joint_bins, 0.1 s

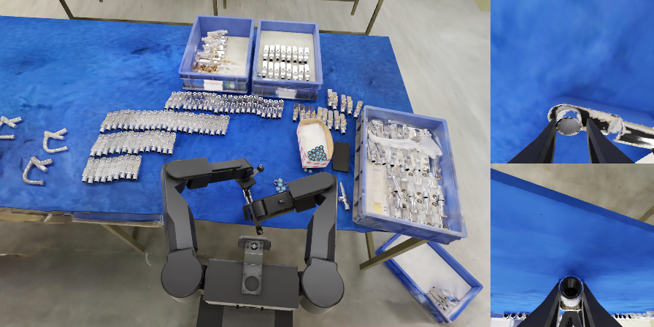R joints -82 9 108 -113 23 75 23, 367 10 23, 47 16 -87, -32 95 0, 20. L joints 86 -18 -111 80 99 7 -69, 469 50 29, -10 -2 -99, -79 -60 9, 30. Camera -111 19 1220, 52 3 -86, 7 -100 1

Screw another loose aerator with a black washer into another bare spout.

128 128 128 128 128 128 128 32 128 128 128 128 128 129 128 46
